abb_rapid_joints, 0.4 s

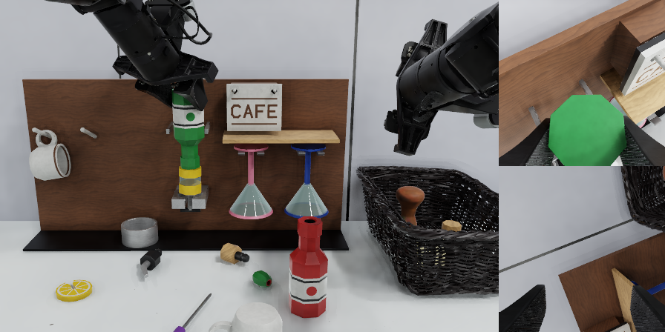R joints 22 98 -60 56 -23 57, 493 -186 250, 94 4 -33, -33 27 -90, 63. L joints -16 124 -119 -15 44 24, 570 107 239, 62 -36 -70, -52 -86 -1, 44. Camera -185 29 355, 96 -2 -28, -2 -100 0
T_ROB_R: MoveAbsJ [22.3,97.9,-60.4,56.0,-23.3,57.2], vmax, fine, tool0;
T_ROB_R: g_MoveTo 63.4;
T_ROB_L: MoveAbsJ [-16.1,124.5,-118.5,-15.1,44.1,24.5], vmax, fine, tool0;
T_ROB_L: g_MoveTo 43.9;

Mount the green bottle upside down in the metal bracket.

T_ROB_R: g_MoveTo 63.8;
T_ROB_L: MoveAbsJ [-16.0,124.5,-118.7,-14.8,44.6,24.0], vmax, fine, tool0;
T_ROB_L: g_MoveTo 32.5;
